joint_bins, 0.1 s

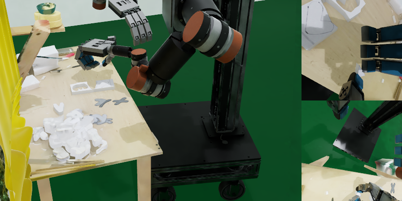R joints 159 -68 7 82 -29 59 -87, 281 -170 148, -5 -13 -99, -9 -99 13, 139, tips -101 -33 150, -163 -199 128, -133 -217 126, -103 -234 125. L joints -123 -102 -9 65 -124 39 -89, 471 -38 34, 0 2 -100, 99 -11 0, 5, tips -99 74 130, -83 89 116, -54 98 107, -28 111 97. Torso joints 440. Base. Camera 468 1851 1107, -11 -82 -56, -99 13 0

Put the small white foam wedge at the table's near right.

128 128 128 128 128 128 128 254 128 128 128 128 128 128 128 128 128 128 128 128 129 128 128 125 133 126 122 7 128 128 128 128 128 128 128 128 128 128 128 128 128 128 128 128
